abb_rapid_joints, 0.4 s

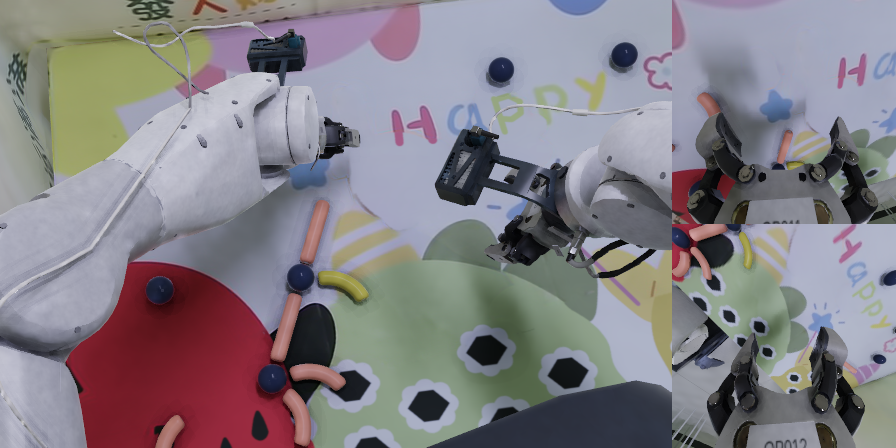R joints 61 -77 -85 -122 35 -16 12, 367 -175 193, 20 28 -94, 81 -58 0, 74. L joints 1 -86 39 -59 -56 24 -25, 552 20 61, 32 -19 -93, -13 -98 16, 126. Camera 116 50 1042, 31 -5 -95, -15 -99 0
T_ROB_R: MoveAbsJ [61.2,-77.4,-84.5,-122.4,35.4,-15.6,12.4], vmax, fine, tool0;
T_ROB_R: g_MoveTo 74.3;
T_ROB_L: MoveAbsJ [1.4,-86.2,38.6,-59.3,-55.6,23.8,-25.1], vmax, fine, tool0;
T_ROB_L: g_MoveTo 126.2;

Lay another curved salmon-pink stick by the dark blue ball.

T_ROB_R: g_MoveTo 75.1;
T_ROB_L: MoveAbsJ [-7.2,-84.8,55.5,-62.6,-62.5,16.9,-30.2], vmax, fine, tool0;
